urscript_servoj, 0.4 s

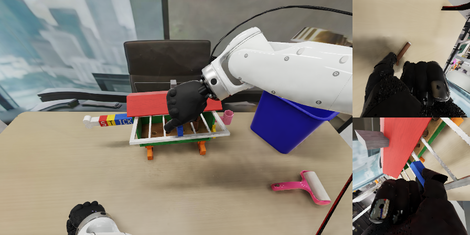R joints -1 -55 -5 -79 -83 -48 -36, 479 -10 259, 19 0 -98, 6 -100 1, 10, tips -14 -141 199, -12 -155 192, -21 -125 110, -6 -125 109, 8 -117 98. L joints 111 -75 -64 -115 133 27 -76, 264 255 23, -19 18 -97, 69 72 0, 33, tips -18 122 206, -6 164 200, -19 123 108, -9 124 94, 8 116 92. Camera 166 -8 612, 69 1 -72, 1 -100 0
servoj([-0.0260, -0.9640, -0.0827, -1.3829, -1.4435, -0.8444, -0.6221]) # right
rq_move(229) # right
set_thumb([-0.014, -0.141, 0.199]) # right
set_index([-0.012, -0.155, 0.192]) # right
set_middle([-0.021, -0.125, 0.110]) # right
set_ring([-0.006, -0.125, 0.109]) # right
set_little([0.008, -0.117, 0.098]) # right
servoj([1.9391, -1.3131, -1.1156, -2.0110, 2.3200, 0.4722, -1.3192]) # left
rq_move(165) # left
set_thumb([-0.018, 0.122, 0.206]) # left
set_index([-0.006, 0.164, 0.200]) # left
set_middle([-0.019, 0.123, 0.108]) # left
set_ring([-0.009, 0.124, 0.094]) # left
set_little([0.008, 0.116, 0.092]) # left

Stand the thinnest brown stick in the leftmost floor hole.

rq_move(255) # right
set_index([-0.013, -0.155, 0.193]) # right
servoj([1.9700, -1.3683, -1.1587, -1.9855, 2.3319, 0.4497, -1.2509]) # left
rq_move(157) # left
set_index([-0.006, 0.163, 0.200]) # left
